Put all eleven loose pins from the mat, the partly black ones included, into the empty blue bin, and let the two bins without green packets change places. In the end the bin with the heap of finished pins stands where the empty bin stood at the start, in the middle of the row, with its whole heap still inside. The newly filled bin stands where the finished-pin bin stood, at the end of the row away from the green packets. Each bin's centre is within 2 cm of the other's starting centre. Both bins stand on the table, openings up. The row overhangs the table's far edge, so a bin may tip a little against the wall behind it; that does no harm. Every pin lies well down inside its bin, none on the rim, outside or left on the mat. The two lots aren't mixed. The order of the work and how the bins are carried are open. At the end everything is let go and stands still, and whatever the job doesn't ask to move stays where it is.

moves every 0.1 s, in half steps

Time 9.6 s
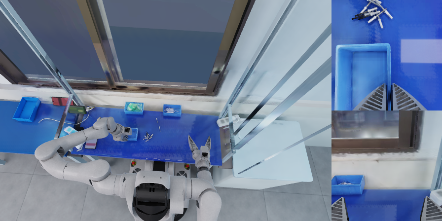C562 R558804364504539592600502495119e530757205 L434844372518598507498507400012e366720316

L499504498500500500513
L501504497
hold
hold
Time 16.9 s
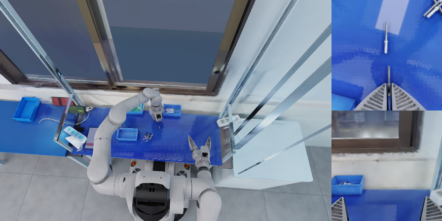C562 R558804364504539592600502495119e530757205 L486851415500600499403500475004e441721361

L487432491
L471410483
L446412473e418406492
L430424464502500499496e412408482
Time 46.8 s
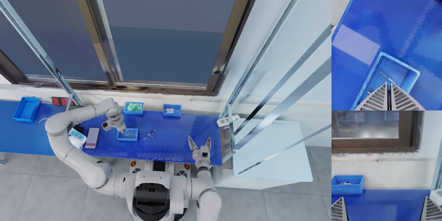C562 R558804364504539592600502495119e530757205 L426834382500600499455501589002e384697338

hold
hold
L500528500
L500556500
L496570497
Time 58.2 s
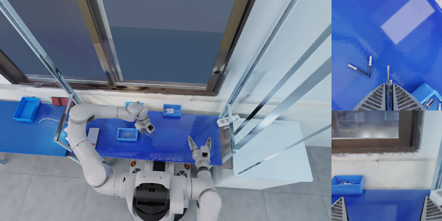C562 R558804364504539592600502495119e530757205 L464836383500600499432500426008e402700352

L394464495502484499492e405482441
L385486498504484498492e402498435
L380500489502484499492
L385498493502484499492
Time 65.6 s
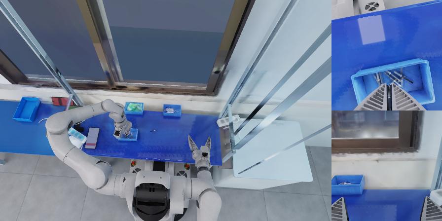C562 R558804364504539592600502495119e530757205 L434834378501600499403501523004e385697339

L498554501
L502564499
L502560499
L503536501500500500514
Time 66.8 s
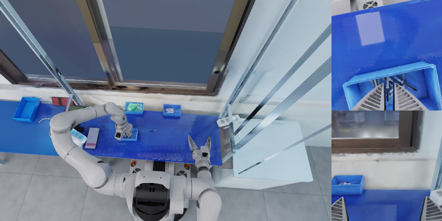C562 R558804364504539592600502495119e530757205 L435840378500600499403501525013e388700343

L549432518502526499505e523474511
L575468520500542500500
L597494527498554501500
L606512527499560503500
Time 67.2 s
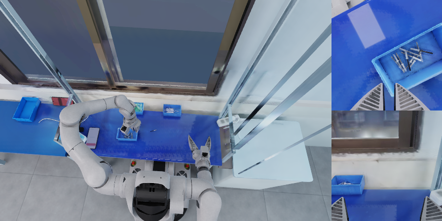C562 R558804364504539592600502495119e530757205 L451833385501600500415501553016e400697350

L606516523499560503500
L607514520496558502500
L607514520496558502500
L600516516497556504500
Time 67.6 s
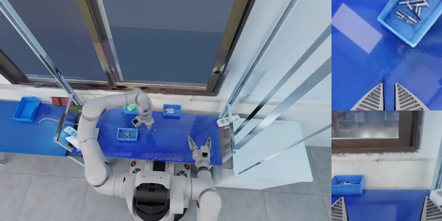C562 R558804364504539592600502495119e530757205 L473834392501600501444500583016e420701359

L598516511497554504500
L574512505496540502500
L553508498496526502500e572482497
L525504501500512500500e545478495
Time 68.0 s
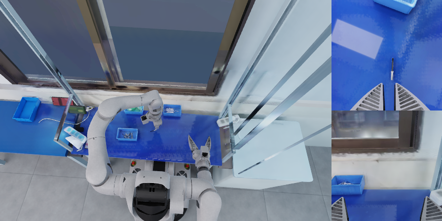C562 R558804364504539592600502495119e530757205 L486837393499600498467502594016e435703360

L516492514504504498500
L503496505
hold
L497498504
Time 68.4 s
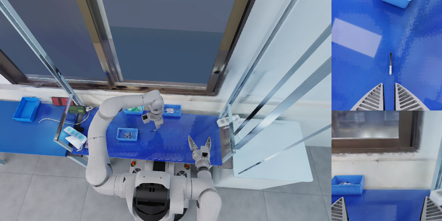C562 R558804364504539592600502495119e530757205 L487836394500600499467501595016e437701360

L497498504
hold
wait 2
L490522498501502502500
L483544497501504502500
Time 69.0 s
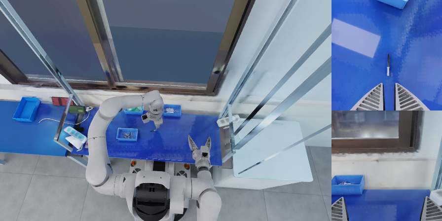C562 R558804364504539592600502495119e530757205 L486839395499600500468500595016e437702360

L479556490500506500500
L480558488e501516502
L487550488e512512501
L504534496
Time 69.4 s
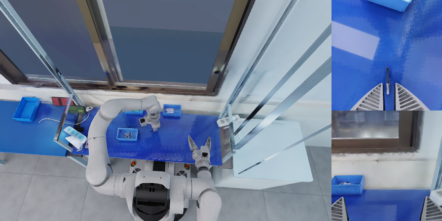C562 R558804364504539592600502495119e530757205 L482849394499600500470500596016e437706361

L508524498
L500522496
L499514498
L499508498
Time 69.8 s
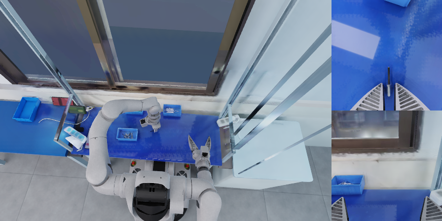C562 R558804364504539592600502495119e530757205 L483852393500600499470500595016e438707361

L500504500500502500484
L500504500500502500484e508496498
L501502497
hold
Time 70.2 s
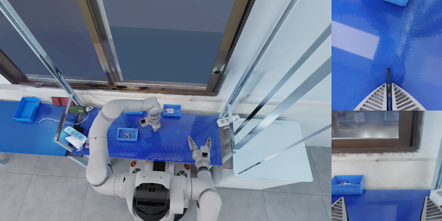C562 R558804364504539592600502495119e530757205 L483852394499600500471500596004e439707361

hold
L500486496
L500468496
L485436497500484500496
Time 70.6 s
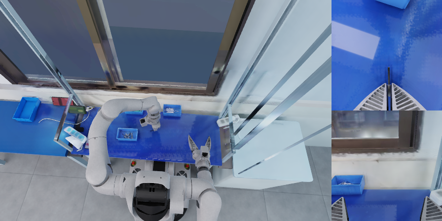C562 R558804364504539592600502495119e530757205 L482848393500600499469501595004e437704360

L472414494500470500496
L451420496501458502496
L439432495500448500496e444444482
L430460495502438499496e439456482
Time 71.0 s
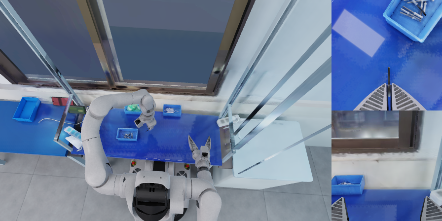C562 R558804364504539592600502495119e530757205 L473835389500600498439502580004e427695358

L429480502504432500496
L426492495503430501496
L428496494502430499496
L429496493502430499496
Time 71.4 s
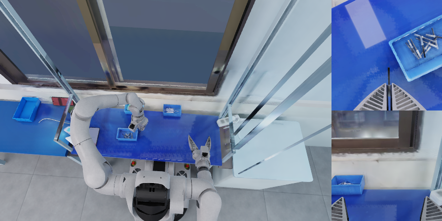C562 R558804364504539592600502495119e530757205 L457834387500600498408500540004e412691354

L427496490502430499496
L430494491502430499496e406506460
L432496490502430499496e405514454
L447500489501446497496
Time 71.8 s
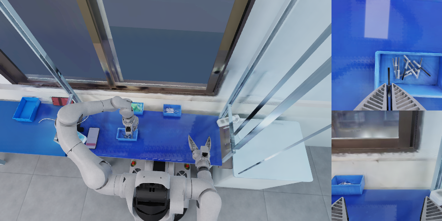C562 R558804364504539592600502495119e530757205 L443834385500600499400500493004e397692347

L461500489501460497496
L482496496501478497496
L496496497500492500496
hold
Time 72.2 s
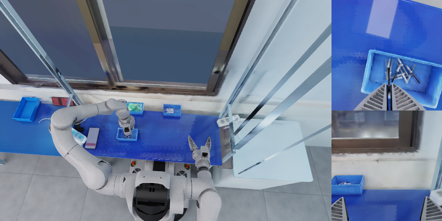C562 R558804364504539592600502495119e530757205 L439834384500600500402500479004e391693343

hold
hold
hold
hold
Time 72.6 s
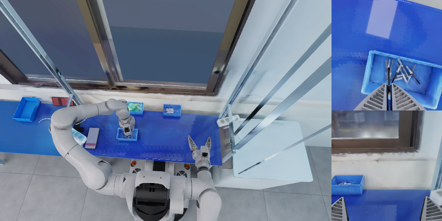C562 R558804364504539592600502495119e530757205 L440834383500600500402500479004e392693344

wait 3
L501526502
L501552502
L498564501
L496562497
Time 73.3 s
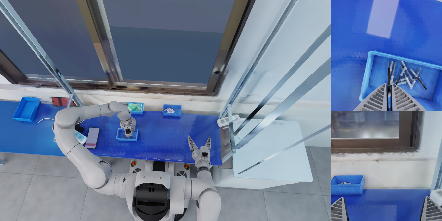C562 R558804364504539592600502495119e530757205 L440842384501600500402500479004e393697346

L496538497500502500514
L496516497500502500510
L496506500500500500508
L496506500
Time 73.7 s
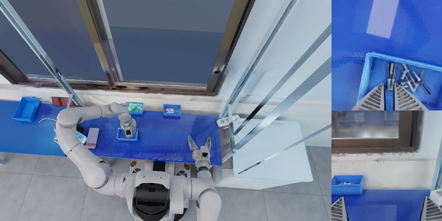C562 R558804364504539592600502495119e530757205 L440845384501600500402501479013e394699347

L496504500
L496502500
L497472499
L500442500
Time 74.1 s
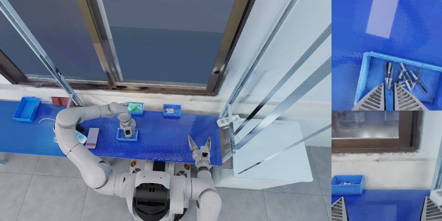C562 R558804364504539592600502495119e530757205 L439843383500600500402500479013e394698347

L533434517498486496515e494480488
L564438533496470493515e511488504
L584472542495456489509
L600498550495450489500
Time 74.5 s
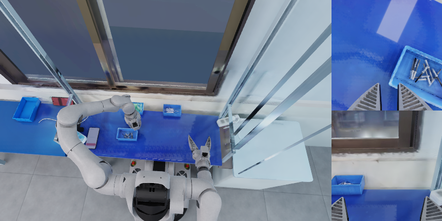C562 R558804364504539592600502495119e530757205 L454833391507600498410506457026e397696348

L605510552493450490500
L608512549492450488500
L608512549492448488500
L608512549492448488500
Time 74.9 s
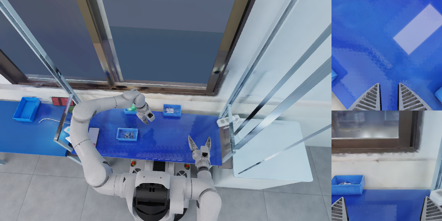C562 R558804364504539592600502495119e530757205 L476833402517598498433510426026e410701356

L610512550493448490500
L609512548493448490500e563552527
L611512547492450488500e565556521
L605520539489448488500
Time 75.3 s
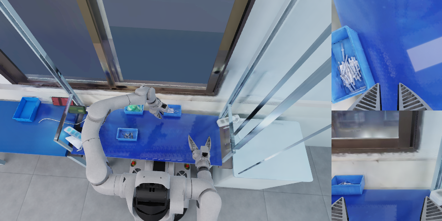C562 R558804364504539592600502495119e530757205 L499834415526597502466511406026e423710361

L603516540492450488500
L600512539493454490500
L575512525494468492500
L553510511496480496500
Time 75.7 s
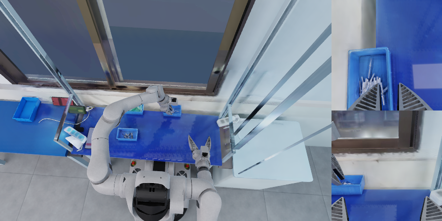C562 R558804364504539592600502495119e530757205 L516835423531595507494509401026e437717362

L526504503496490497500
L513500495
L504500496
L504498496
L504498496
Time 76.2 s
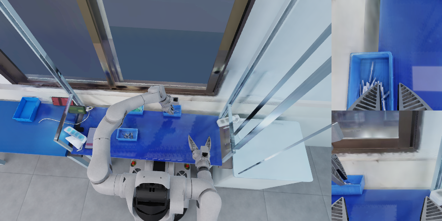C562 R558804364504539592600502495119e530757205 L518836423531595507497508400026e440718362

L504498496
L504498498
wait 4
L499524498
L497548499
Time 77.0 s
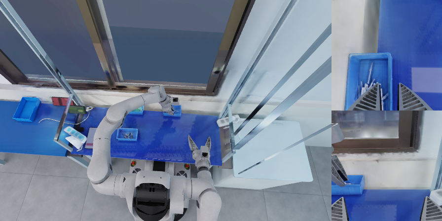C562 R558804364504539592600502495119e530757205 L518838423532595506498507400027e440719362

L497554499
L496548500
L498528501501502502489
L498512501501502502489
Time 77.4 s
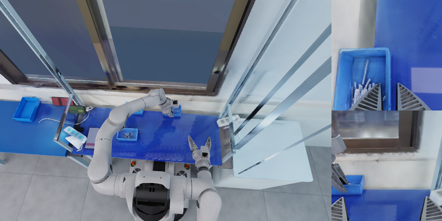C562 R558804364504539592600502495119e530757205 L518845423532595506498507400018e442724361

L499504503501502502478
L496502502501502502485
L496502502
L496502502
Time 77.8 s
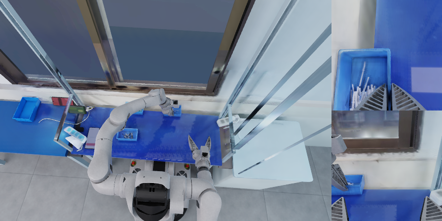C562 R558804364504539592600502495119e530757205 L518846423532595506497507400004e443724361

L496502502
L496496500
L496490497
L497482495
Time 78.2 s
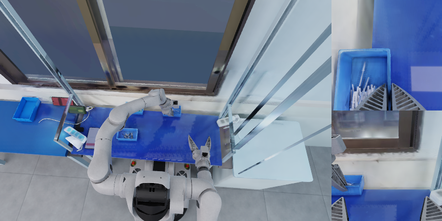C562 R558804364504539592600502495119e530757205 L518845422531595505496507400004e442723362

L499472494
L503478496
L503486501
L503494501
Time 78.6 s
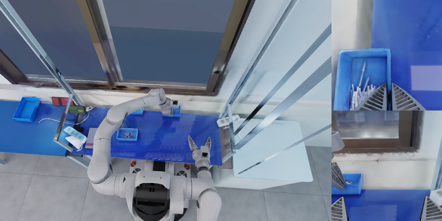C562 R558804364504539592600502495119e530757205 L517843421531595506496507400004e440721362

L504494503
L504494503
L505494502
L504494503
hold
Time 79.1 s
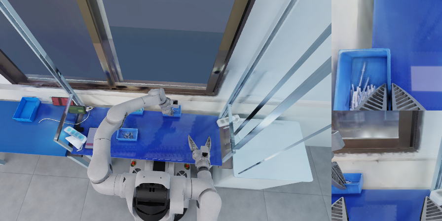C562 R558804364504539592600502495119e530757205 L518842421531595506497507400004e440721362

hold
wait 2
L480500501
L461500502
L436502506
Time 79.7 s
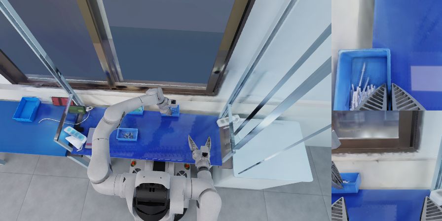C562 R558804364504539592600502495119e530757205 L513842421531595506497507400004e435720362

L420502507
L412502509
L411502509
L411502509
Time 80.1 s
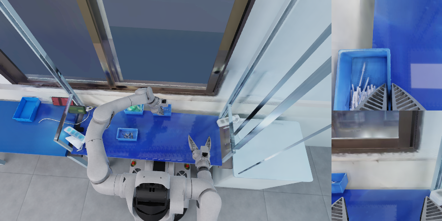C562 R558804364504539592600502495119e530757205 L497842422532595506497507400004e422719361

L412502509e430506486
L424506509e442510487
L436516501
L461522502
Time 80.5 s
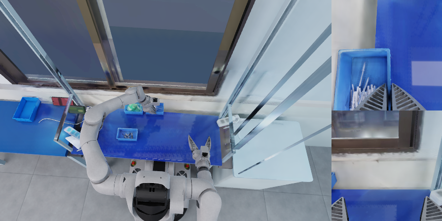C562 R558804364504539592600502495119e530757205 L484842425532595506498507400004e413720359

L478524505
L489520501
L493514499
L495508498500502500516
